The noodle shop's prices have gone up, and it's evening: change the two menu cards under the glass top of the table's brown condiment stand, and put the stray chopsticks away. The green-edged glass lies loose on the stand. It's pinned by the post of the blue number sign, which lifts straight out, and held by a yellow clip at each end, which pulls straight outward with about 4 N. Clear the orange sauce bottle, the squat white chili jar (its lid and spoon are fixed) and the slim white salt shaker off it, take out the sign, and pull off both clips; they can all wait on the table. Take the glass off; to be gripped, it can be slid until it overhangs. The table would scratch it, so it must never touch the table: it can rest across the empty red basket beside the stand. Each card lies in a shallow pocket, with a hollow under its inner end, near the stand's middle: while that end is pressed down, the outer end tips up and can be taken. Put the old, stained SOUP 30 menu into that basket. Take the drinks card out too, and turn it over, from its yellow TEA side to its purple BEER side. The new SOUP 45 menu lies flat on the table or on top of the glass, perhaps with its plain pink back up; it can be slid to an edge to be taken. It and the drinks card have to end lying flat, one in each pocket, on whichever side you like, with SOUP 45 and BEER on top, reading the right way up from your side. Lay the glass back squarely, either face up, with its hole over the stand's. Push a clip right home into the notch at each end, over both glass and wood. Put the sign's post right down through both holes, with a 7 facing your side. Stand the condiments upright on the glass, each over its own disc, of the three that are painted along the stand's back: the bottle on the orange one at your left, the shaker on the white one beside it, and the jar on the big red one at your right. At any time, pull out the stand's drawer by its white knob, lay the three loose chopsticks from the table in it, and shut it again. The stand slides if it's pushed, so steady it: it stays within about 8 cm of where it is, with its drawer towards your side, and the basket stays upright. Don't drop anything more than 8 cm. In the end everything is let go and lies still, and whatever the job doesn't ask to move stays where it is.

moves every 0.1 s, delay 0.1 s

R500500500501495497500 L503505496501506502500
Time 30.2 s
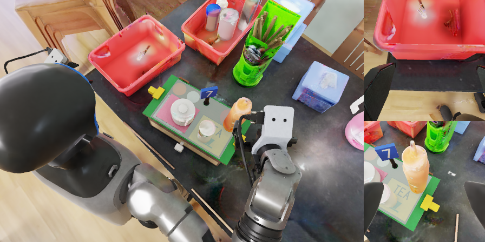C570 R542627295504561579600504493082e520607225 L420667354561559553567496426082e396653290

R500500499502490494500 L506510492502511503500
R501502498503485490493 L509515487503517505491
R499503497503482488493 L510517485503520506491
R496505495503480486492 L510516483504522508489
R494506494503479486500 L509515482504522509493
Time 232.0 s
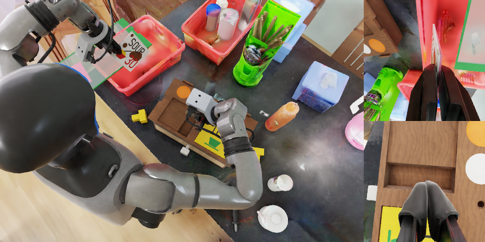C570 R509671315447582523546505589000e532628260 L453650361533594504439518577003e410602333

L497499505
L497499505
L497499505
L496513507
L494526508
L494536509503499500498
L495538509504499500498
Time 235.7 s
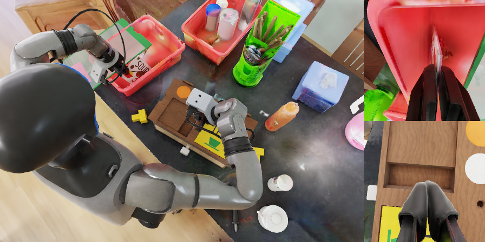C570 R509671315447582523546504589000e532627259 L452679361534594504438519576003e411616334

R495495492506500498514 L496499505502499500514
R490489484511500497506 L496500505502499501511
R487484478516498496500 L496485504502499501507
R487480481519497496500 L496470503
R490483489516496497505 L498472502
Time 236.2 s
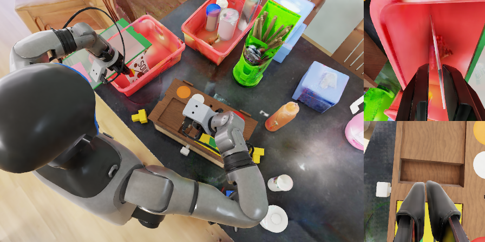C570 R507669308452582532547493588003e532623249 L452676361534594505439518577013e411615334

R493484494516496497507 L499471499
R498486494517497496506 L499467499
R500489491515498496500 L500464500501497500500
R502482496521496494500 L508475492496491501500
R509480497525496489500 L515484486492484501500
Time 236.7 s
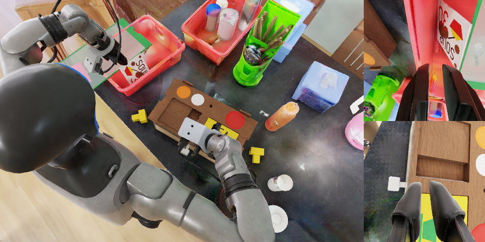C570 R506665300455577546545475586009e528612237 L453662360533594506438517576013e410608334

R517486489523497485505 L521490482488480499500
R518491487520496483505 L522494482487478499500
R518496485518496484506 L522499482487477500500
R518500484516496484500 L523500482488477500500
R518503483516497485505 L523501481488477500500
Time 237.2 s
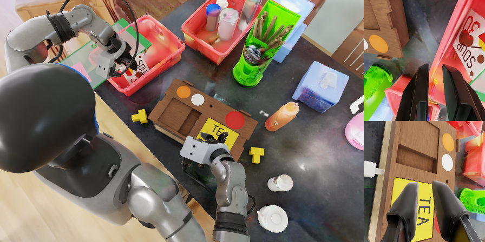C570 R513659297468565569534440572015e516621221 L463659352532595499420527553013e414607335

R517505483515498485500 L524501481488477500500
R517508482514498485500 L524501482488477501500
R515510482513498485500 L524501483488477501500
R515512483512499484500 L523502484488477501495e510509503
R513514483511500484500 L522503484488477501495e510511502
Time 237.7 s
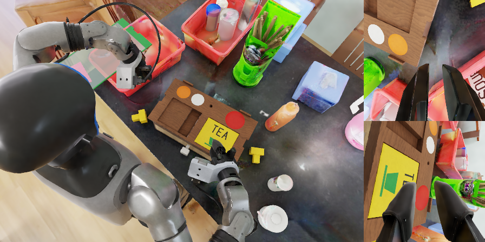C570 R522660291482550584515417553019e506629216 L475660342532594491408533521011e419609336

R512516483510500484505 L523502484488477500500
R511518483510500484505e481520502 L524501485489477500500
R508520483509501484500 L524504484488477500500
R506522483508502484500 L524505484488477500500
R503524484507502483500 L524505485488477500500
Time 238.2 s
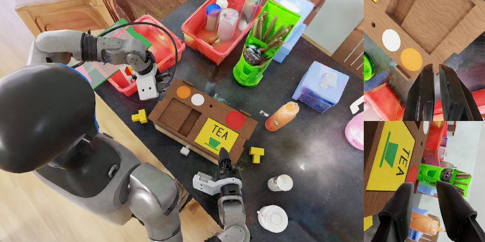C570 R528664287495534594492406534024e498640218 L486662332535592484407533486006e426613336

R501526484507502482500 L523505485488477501500
R497526485505502484500 L523506486488477501500
R496524487504503485500 L523507487489476501500
R494517492501501492500 L523507487489476500494
R494511494499500497500e500490492 L524508487489476500494
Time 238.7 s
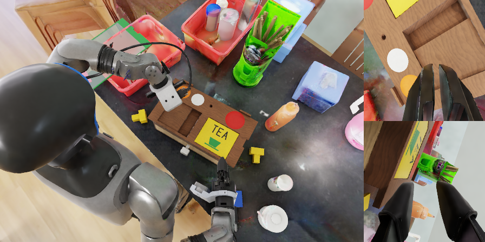C570 R529672283507522597469408523024e489646221 L497666323540589479416526453003e436618335

R494506496e505487489 L524508487488477501500
R494504497 L525509487488477501500
R494503498500501503500 L524509489489477501500e521523484
R495504496 L523510489489477501500e519524483
R495504496e502491493 L515505498494484500500
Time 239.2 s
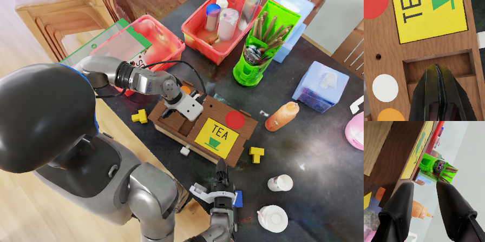C570 R529673282508522597466409523024e490644219 L508671312545586475435512425000e446626329

R494504496499500503500e503490493 L513504502496486500500
R494504496499500503500 L512505498495487500500
R494504496500501503500 L513507495494487500500
R495504496499500503500 L509505497495490500500
R495504495499500503500 L507504498496492500500
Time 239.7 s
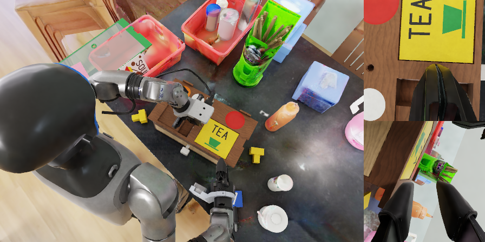C570 R529673282508521597466409523024e492642218 L514673309550583477451506413000e451632323

R495504496498500503500e502491494 L506504498497494501500
R494504496499500503500e502491494 L505504497497494501500
R495504496499501503500 L505504498498494501500
R495504496499501503500 L505504498497495500500
R495504495498500503500 L505504498497495500500
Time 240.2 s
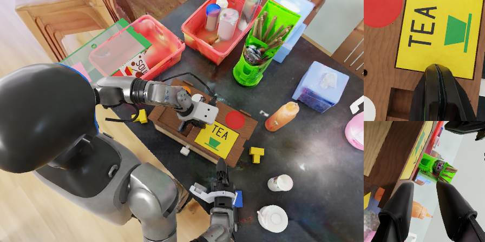C570 R529673283508521597466409522024e493641217 L517675307552583478459501409000e454634320

R494504495498500503500 L503503498498496500500
R494504495498500503500
R494504495499500503500
R494504495499500503500
R494504495499500503500
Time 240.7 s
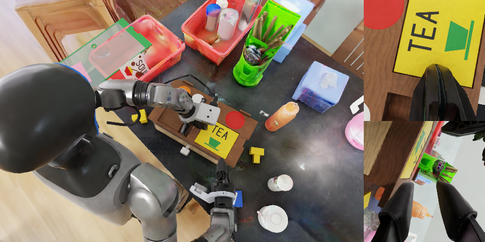C570 R529673282508521597466409523024e493641217 L519675307553582479463500407000e455634319

R494505495498500503500
R495505495498500503500
R496503497
R496503497
R496503498
R496503497
R497503497
R497503497
R497503497
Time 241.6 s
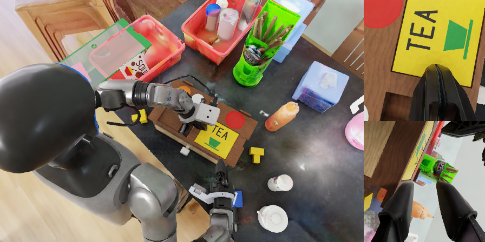C570 R529673282507522597467408523024e493641217 L518676306553582478463499407000e455635319

R496502498
R496502498
R497502498
R497501498
R497501498
R497501499
R497501499
R497501499
R498501499
R498501499
R497501498
R498501498
R498501499 L502504500
R498501499 L503508499
R498501499 L504510500
R498501499 L502509499
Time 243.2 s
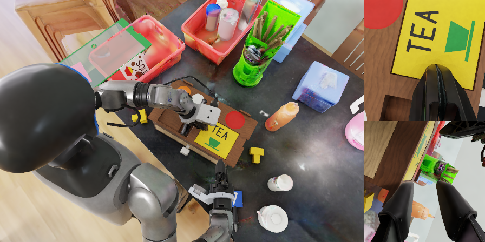C570 R528674282507522597468408523024e493640217 L519677306553582478463499407000e455635318

R498501499 L502508500
R498501499 L501509500
R498501499 L500506500
L500506500
L500506499
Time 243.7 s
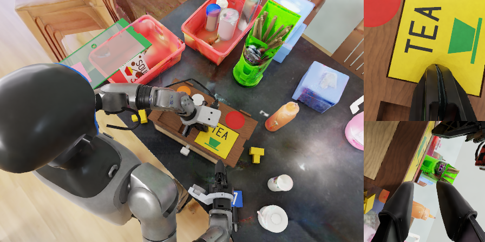C570 R528674281507523597468408524024e493640217 L520680306553582478463499407000e455636317

L500506500
L499504499
L499503499
L499502499
L499502500
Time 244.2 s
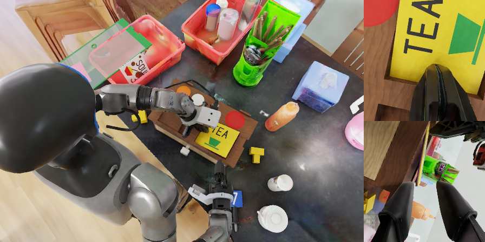C570 R528674281507523597468408524024e492640217 L520681306553582478463499407000e455636316

L499502500
L499502500
L499502500
L499502500
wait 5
R502503508503500502500
R504505515506500504500
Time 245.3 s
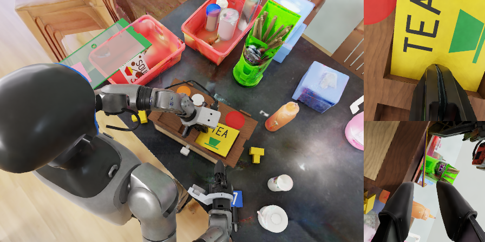C570 R528674282507522597469408523024e493641217 L520681306553582478463499407000e455636316

R504505512505501504500
R502505510502501503500
R501504511
R501503513
R501503508e507500502
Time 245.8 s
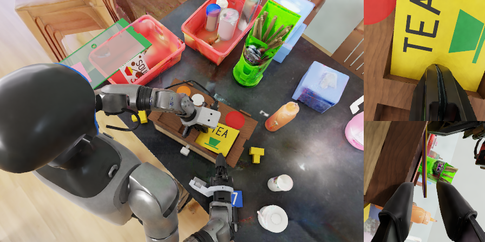C570 R529675287506516598471406518024e495644220 L520681306553582478463499407000e455636316

R501505507e507499502
R501505508
R501506509
R501507509
R500508508
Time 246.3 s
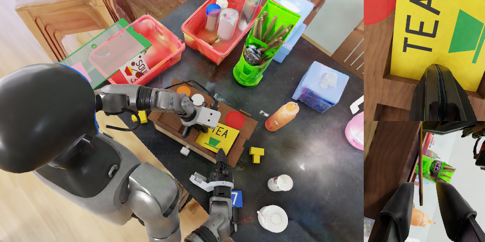C570 R529674291507514599471405515023e496645221 L520681306553582478463499407000e455636316

R500508505497500502477
R499508503497500502477
R499503502499499501490
R499502502
R499502502
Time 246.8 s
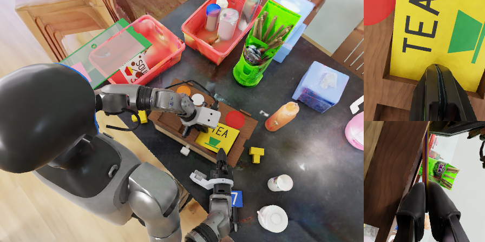C570 R530676292507516598472406518003e497646222 L520681306553582478463499407000e455636317

R500502502
R499502502
R499502502
R499502502
R499502502
R499502502
R499502501
R500502501
hold
R499502501
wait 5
L496486501
L492471502
L494472501
R499489496 L488465503501504499514
R499478493 L479457505502507499506
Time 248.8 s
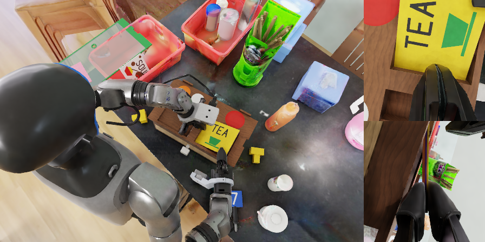C570 R530676292507517598472406518003e497645222 L517675307552583478462500408001e453633320

R493465500499497497498 L470448510505513498506
R489454510500495492498 L466449509506517498500
R483452524500492487498 L468451516507520498508
R481456530498490483498 L472453518507521498506
R485465528498491483498e517493502 L480459520506519498510
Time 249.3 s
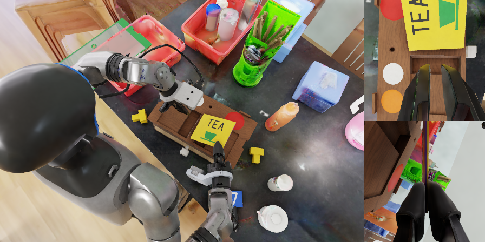C570 R525664296501525597462411523003e497640218 L504654314549584476444509418012e444622331

R488471523498492485498 L485465521506517498507
R491477518499494488498 L490470523506514498500
R490479518499492488498 L492471529507514498508
R490480518498491487498 L493470531508515498508
R492483514499493489498 L495476528507511498500
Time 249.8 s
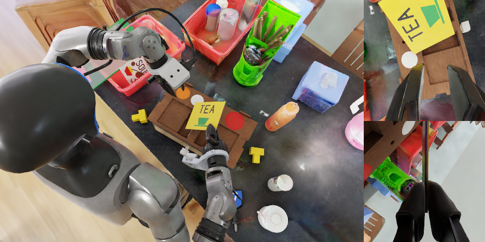C570 R519656305494534594440424523003e505638220 L498641323542586470424514436025e437609335

R491485513499493489498 L492481525507512499500
R491485515498491487498 L489483523508514499500
R488485516496488484498 L485489515509515499500
R488488514495488484498 L483498503509514499500
R488491512495488485498 L489500499506509499500
